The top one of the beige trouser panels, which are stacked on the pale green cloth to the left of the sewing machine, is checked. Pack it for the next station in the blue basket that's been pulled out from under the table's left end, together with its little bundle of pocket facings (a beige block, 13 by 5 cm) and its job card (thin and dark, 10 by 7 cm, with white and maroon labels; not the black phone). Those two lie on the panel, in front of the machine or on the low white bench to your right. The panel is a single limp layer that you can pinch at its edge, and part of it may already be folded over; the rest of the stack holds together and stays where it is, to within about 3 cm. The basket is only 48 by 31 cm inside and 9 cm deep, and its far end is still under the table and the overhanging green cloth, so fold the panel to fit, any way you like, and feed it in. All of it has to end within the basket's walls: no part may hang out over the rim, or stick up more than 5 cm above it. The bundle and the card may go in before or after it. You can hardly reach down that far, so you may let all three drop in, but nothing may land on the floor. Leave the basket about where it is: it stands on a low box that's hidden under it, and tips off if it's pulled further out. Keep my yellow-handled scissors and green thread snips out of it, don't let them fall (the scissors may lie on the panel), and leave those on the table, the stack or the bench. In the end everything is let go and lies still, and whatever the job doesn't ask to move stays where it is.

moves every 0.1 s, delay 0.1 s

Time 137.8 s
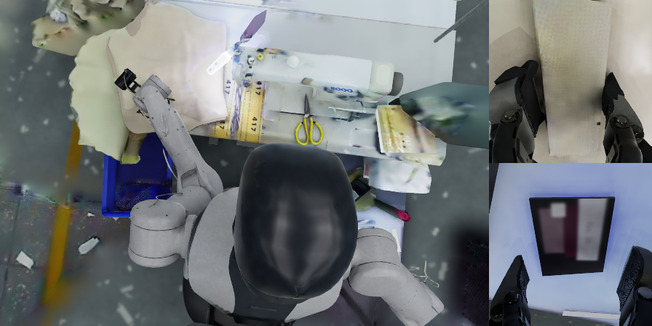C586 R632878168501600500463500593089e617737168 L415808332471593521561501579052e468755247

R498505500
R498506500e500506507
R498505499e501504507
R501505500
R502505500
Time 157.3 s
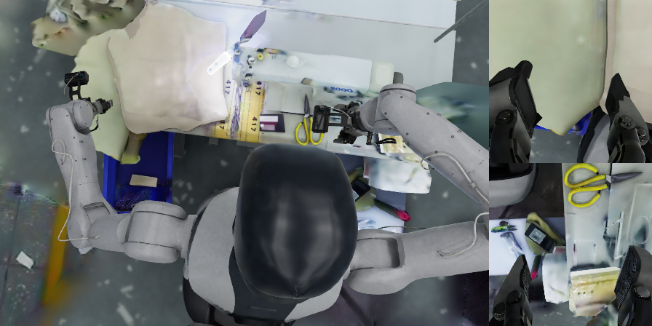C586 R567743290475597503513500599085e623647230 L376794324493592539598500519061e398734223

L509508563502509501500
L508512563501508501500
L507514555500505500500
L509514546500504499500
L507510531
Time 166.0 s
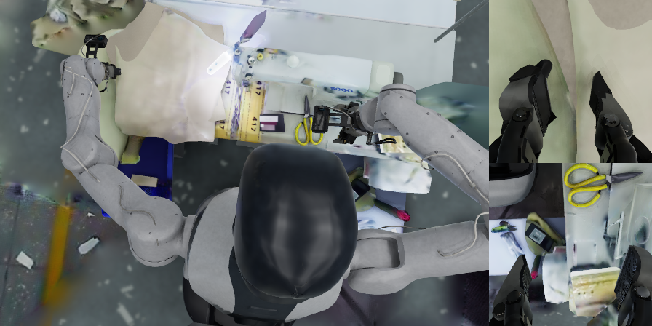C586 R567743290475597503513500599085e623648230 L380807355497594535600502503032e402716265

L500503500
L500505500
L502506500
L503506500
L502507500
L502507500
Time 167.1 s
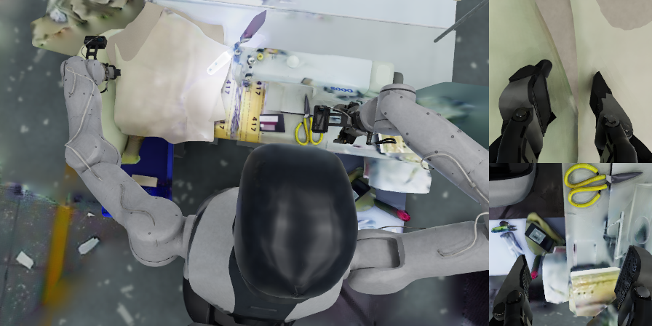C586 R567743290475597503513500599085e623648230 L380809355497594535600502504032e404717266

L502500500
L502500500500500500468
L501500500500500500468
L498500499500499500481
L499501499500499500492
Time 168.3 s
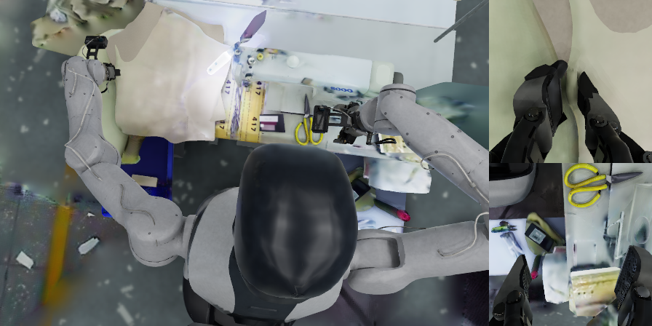C586 R567743290475597503513500599085e623648230 L380809355497594535600502504009e403717265

L504483498502503499492
L507465494503507499492
L511451491504509500492
L512441490506509500492
L512440488506509500492
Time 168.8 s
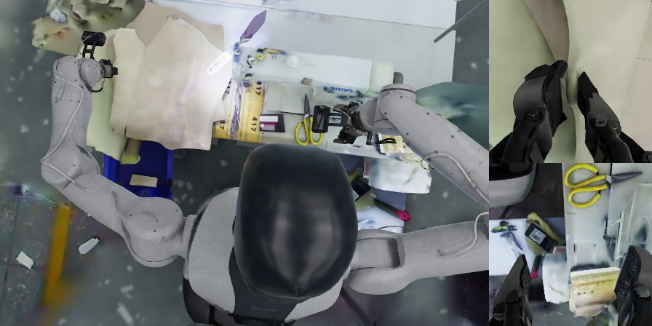C586 R567743290475597503513500599085e623648230 L384793353502592540600501494009e393708255

L508439486506508500492
L506439486507506499492
L503439484509504499492
L502439482510503499492
L498440479510501500492
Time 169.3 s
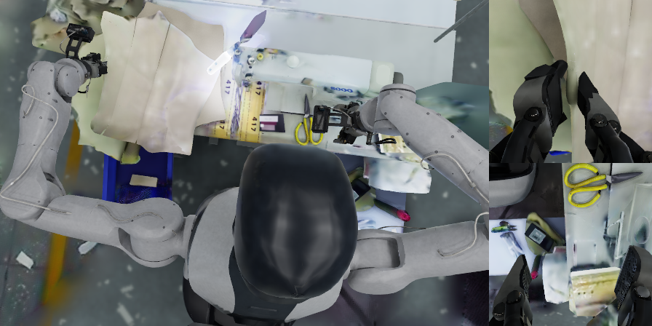C586 R567743290475597503513500599085e623648230 L389762346509585551599500484009e384689237

L496441479510500500492
L494442477510499499492
L493441477511498499492
L492441477512497499492
L493441477512497498492
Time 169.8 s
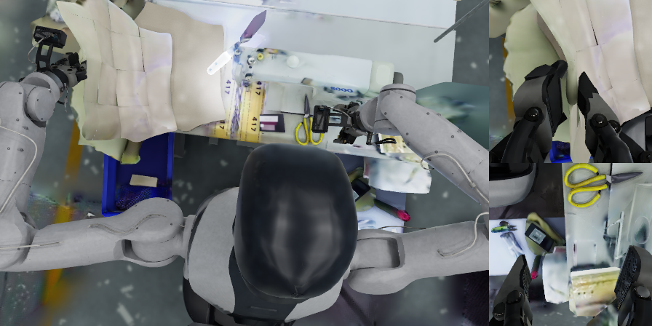C586 R567743290475597503513500599085e623648230 L387732335509574567599501485008e385668217

L493440477512497498492
L493439477512497498492
L493444479511497499492
L493448481511497499492
L496457484509498499492
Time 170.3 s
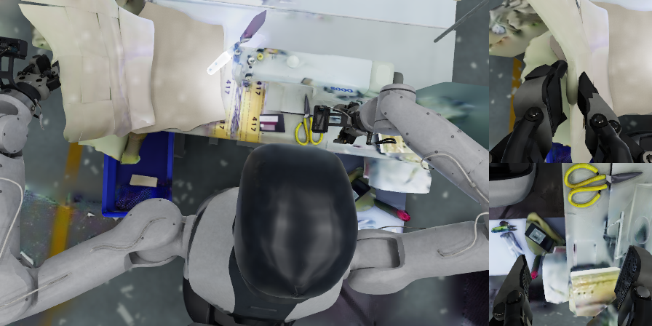C586 R567743290475597503513500599085e623648230 L384704324508559580600500491008e393660197

L496464487508498499492
L498477492505499499492
L499485495503500500492
L500492497
L500495499
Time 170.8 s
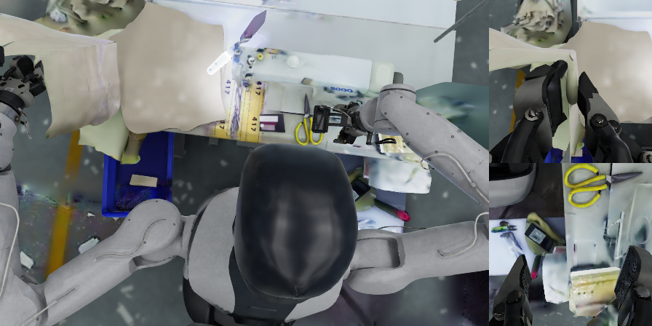C586 R567743290475597503513500599085e623648230 L382691319507552585600499493008e396659189

L500498500
L500498500
hold
hold
hold
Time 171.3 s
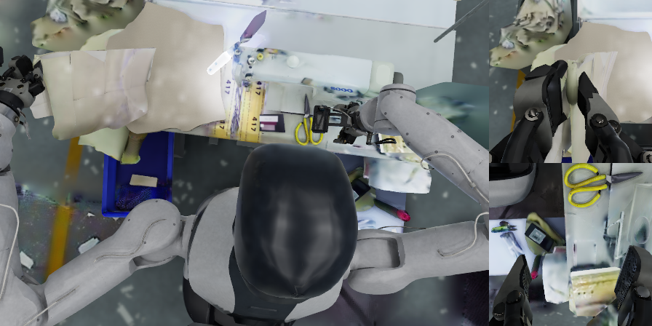C586 R567743290475597503513500599085e623648230 L382691319507551586600499493008e397659189

hold
hold
hold
hold
hold
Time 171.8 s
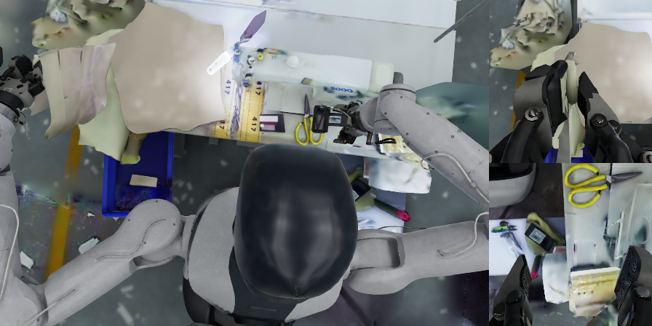C586 R567743290475597503513500599085e623648230 L382690319507551586600499493008e397660189

hold
hold
hold
hold
hold
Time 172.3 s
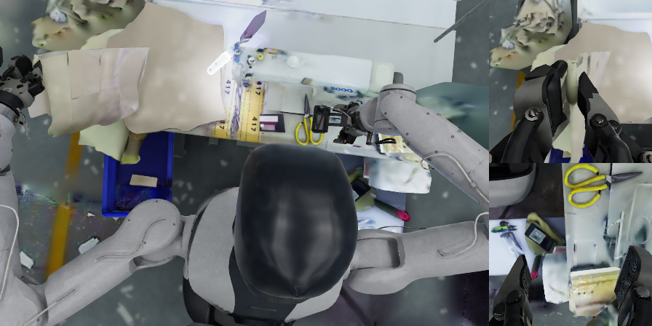C586 R567743290475597503513500599085e623648230 L382690319507551586600499492008e397660189

hold
hold
hold
hold
hold
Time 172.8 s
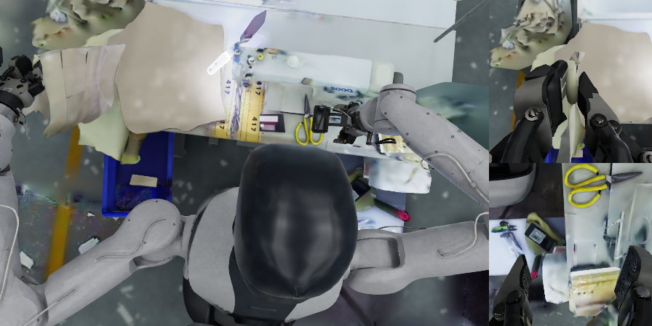C586 R567743290475597503513500599085e623648230 L382690319507551586600499493008e397660189

hold
hold
hold
hold
hold
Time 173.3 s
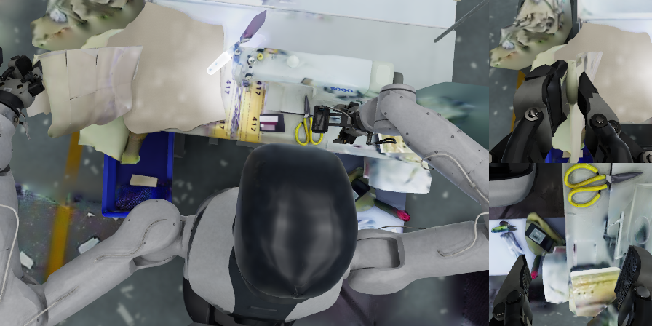C586 R567743290475597503513500599085e623648230 L382690319507551586600499493008e397660189

hold
hold
hold
hold
hold
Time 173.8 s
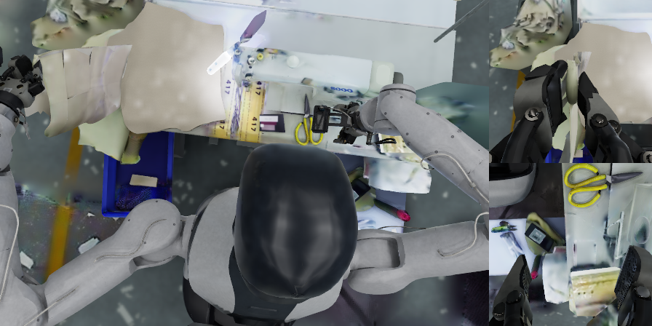C586 R567743290475597503513500599085e623648230 L382690319507551586600499493008e397660188

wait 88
L504500496500502500492
L508499493500504500492
L517499485500509500492
L525499478499513500492
L534497469499518500492
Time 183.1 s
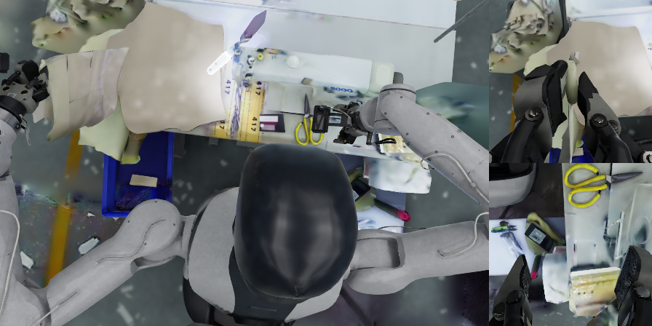C586 R567743290475597503513500599085e623648230 L388690314516551584598500482008e398660186

L541496463499522500492
R493493501500499503500 L545496462500523500492
R487487501501499505500 L547497463500523501492
R473471502502498510500 L551498467499523501492
R461458501502496514500 L553498470499522501492e497517495
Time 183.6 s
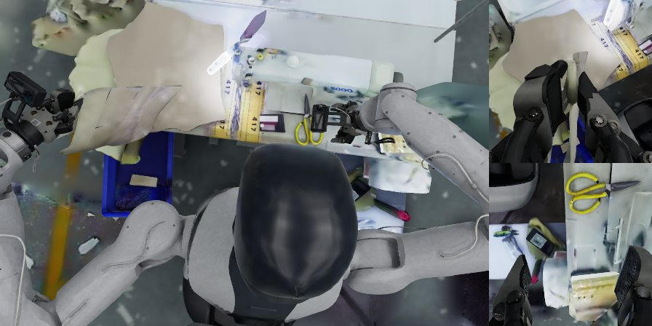C586 R563739290470595503511501599085e623647229 L412688295548553570582500443008e402664178

R455452504503495516500e503502497 L556500474499522501492e491522499
R453452503502494517500e503505502 L560498478501522500492
R450455501501493518500 L560500483500520501492
R448457501501493518500 L560502486500520501492e481516518
R447460500500492518500 L556503490500517501492e476520526
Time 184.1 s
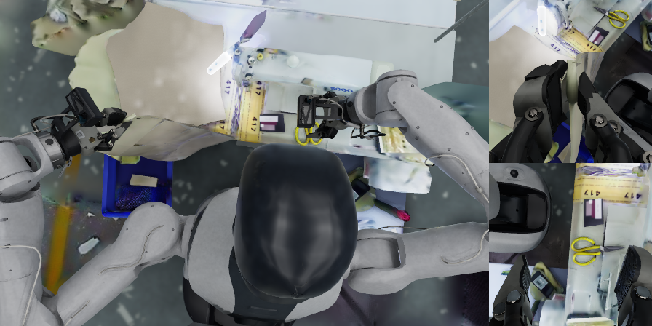C586 R539716290442581500501501600085e623648230 L441688283570554547556499417008e398670180

R446461499500491518500e495509524 L553501493501515501492
R444465498499490518500e493514530 L545502495500513501492
R442466497498489520500 L539503497500511501492e481511533
R450473497498490516500 L530503498500508501492e483514531
R457479498498492513500 L525501497500507500492
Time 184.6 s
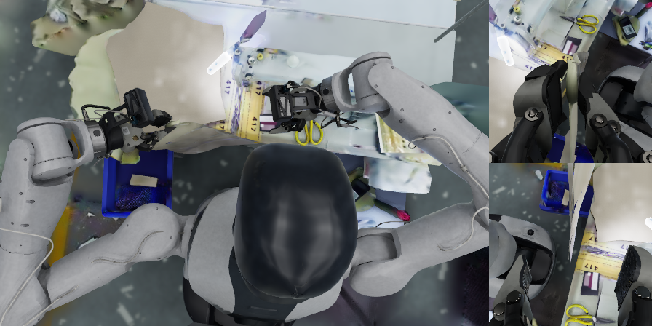C586 R511696289419557487484499599085e619651242 L464689281577555530537500407008e389676193

R470487498499494509500e491514523 L516501498500505500492
R482493498499496505500e496513517 L510501499500503501492
R492497500499498503500 L505501500
R497499500 L502501499e498505505
Le498505503
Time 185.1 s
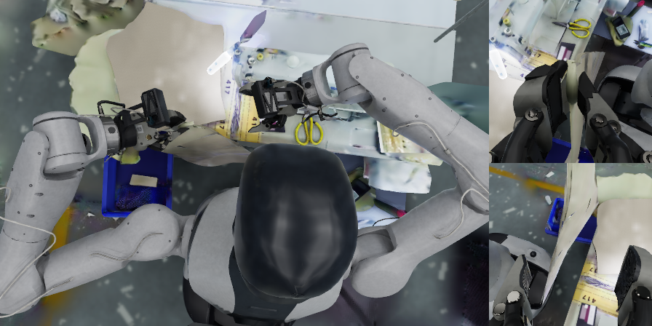C586 R500691288414547480477499597085e615655251 L469690281579556526532500405008e386678200

hold
hold
hold
hold
hold
